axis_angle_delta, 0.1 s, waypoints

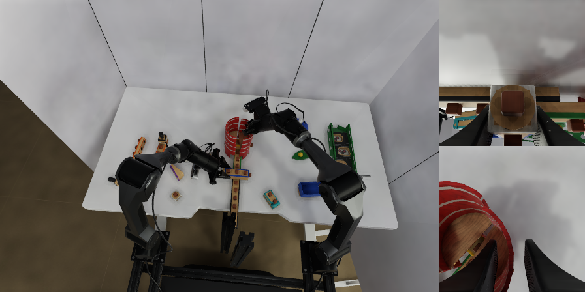R 424 -36 160, 44 37 -82, 62 -78 -2, 22. L 271 43 40, -2 -70 -71, 100 -2 0, 31. Camera -149 49 993, 49 3 -87, 7 -100 1

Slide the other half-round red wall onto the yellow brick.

right position: -1.3 -1.0 3.3; rotation: 0.72 -0.66 -0.20 1.5; gripper: 2.4
left position: 0.1 0.0 0.0; rotation: -0.13 -0.78 0.61 0.2; gripper: 0.0
